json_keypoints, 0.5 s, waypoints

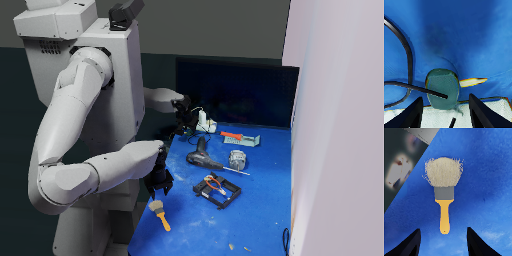R 258 -267 107, 0 0 -100, 85 52 0, 49. L 314 317 21, 13 30 -95, -93 37 -1, 48. Camera 495 -1290 1137, -9 82 -56, 99 11 0
{"right": {"points": [258.0, -267.6, 227.4, 228.4, -285.2, 107.4, 287.1, -249.4, 107.4]}, "left": {"points": [298.0, 281.0, 134.1, 281.8, 329.6, 20.3, 345.3, 304.1, 21.0]}}

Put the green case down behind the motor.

{"right": {"points": [257.8, -267.6, 227.2, 227.8, -285.5, 107.2, 287.4, -249.1, 107.2]}, "left": {"points": [299.4, 285.0, 124.3, 283.1, 333.7, 10.3, 348.2, 307.5, 11.4]}}
